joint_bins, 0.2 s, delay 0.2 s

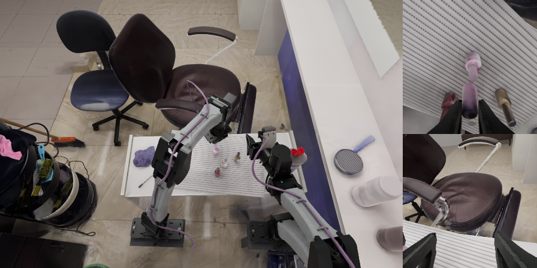R joints 11 57 20 21 -6 6, 329 -145 202, 91 29 -28, 27 -96 -13, 52. L joints -33 122 109 -77 0 -66, 341 3 133, -1 0 -100, 53 -85 -1, 15. Camera -82 35 974, 47 3 -88, 3 -100 -2

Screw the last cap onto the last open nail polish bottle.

128 128 128 128 128 128 149 128 129 127 130 128 128 0
